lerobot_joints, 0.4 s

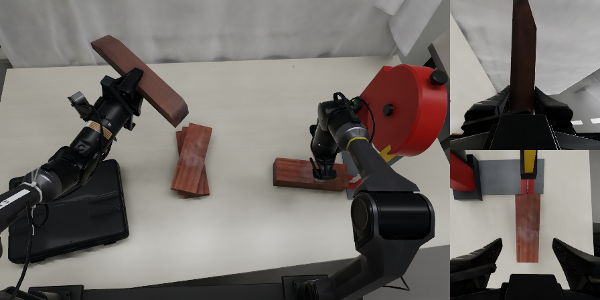R joints -1 103 -71 -12 65 100, 328 -351 127, -2 -20 -98, -99 11 0, 99. L joints -21 93 -46 11 -45 -102, 431 102 307, 88 -48 4, 0 8 100, 40. Camera -9 -7 869, 44 -11 -89, -5 -99 10
{"right_j1.pos": -0.7, "right_j2.pos": 103.1, "right_j3.pos": -70.8, "right_j4.pos": -12.2, "right_j5.pos": 64.8, "right_j6.pos": 100.2, "right_grip.pos": 99, "left_j1.pos": -21.0, "left_j2.pos": 93.5, "left_j3.pos": -46.1, "left_j4.pos": 10.5, "left_j5.pos": -45.4, "left_j6.pos": -102.3, "left_grip.pos": 40}

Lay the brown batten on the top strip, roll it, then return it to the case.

{"right_j1.pos": -0.7, "right_j2.pos": 103.1, "right_j3.pos": -70.8, "right_j4.pos": -12.2, "right_j5.pos": 64.8, "right_j6.pos": 100.2, "right_grip.pos": 100, "left_j1.pos": -20.1, "left_j2.pos": 91.0, "left_j3.pos": -45.3, "left_j4.pos": 9.4, "left_j5.pos": -50.1, "left_j6.pos": -102.0, "left_grip.pos": 20}
